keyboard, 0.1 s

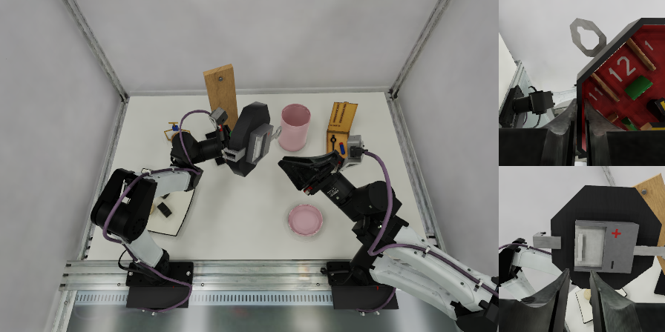R 69 579 339, -70 -34 62, 40 54 74, 19. L -9 686 438, 97 -17 16, -15 -98 -13, 5. Camera 970, -3 87 49, 100 3 0

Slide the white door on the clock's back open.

R> a4 f2 w4 x1 L> x5
